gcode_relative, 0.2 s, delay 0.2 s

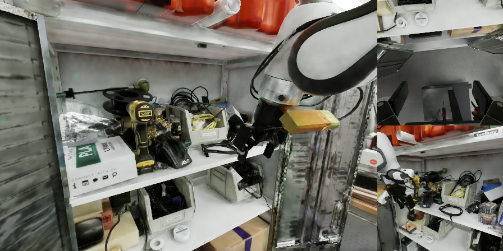R 483 84 84, 29 1 -96, -4 -100 -3, 89. Camera 162 448 275, 86 -45 -22, -46 -89 1

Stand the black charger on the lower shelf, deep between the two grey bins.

G91 G1 X24.5 Y13.5 Z0.9 A0.3 B-4.3 C1.4 S88.8
